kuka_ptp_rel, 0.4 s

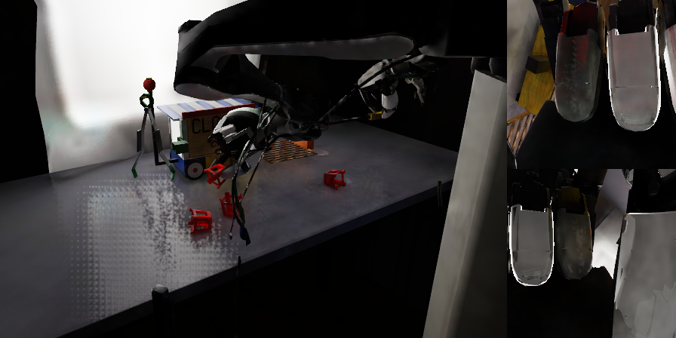R joints -57 -34 44 -113 -44 65, 399 -394 106, 15 9 -99, -98 18 -13, 14, tips 41 90 66, 42 50 71, 27 74 5, 41 73 -7, 56 69 -19. L joints 32 -96 60 91 90 7, 414 133 62, 4 34 -94, 99 -11 0, 30, tips 34 -101 74, 36 -45 77, 19 -74 13, 33 -75 -2, 47 -74 -14. Camera -288 583 412, 73 -56 -38, -61 -79 0

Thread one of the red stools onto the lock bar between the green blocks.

R: GRIP(0.0)
L: PTP_REL {A1 2.43, A2 12.49, A3 -11.35, A4 9.28, A5 -9.17, A6 -14.27}
L: GRIP(0.0)
